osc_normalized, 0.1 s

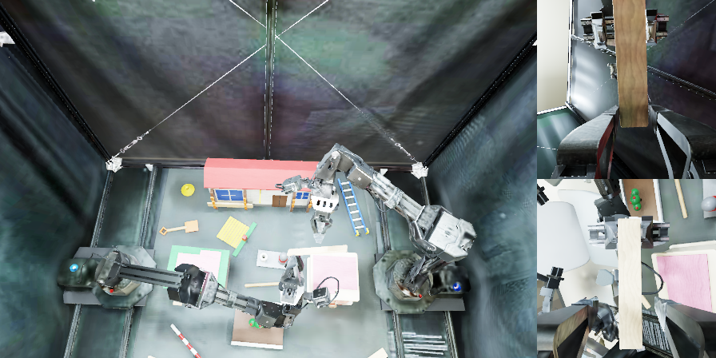R 61 -141 348, -66 11 -75, 71 -25 -66, 50. L 20 -79 277, 68 -9 73, 70 -21 -68, 27. Camera -216 4 1238, 43 -1 -90, 2 -100 2

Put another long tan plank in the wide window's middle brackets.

[-0.029, 0.004, -0.035, -0.002, 0.012, -0.008, -0.56, 0.000, 0.000, 0.000, 0.000, 0.000, 0.000, 0.48]
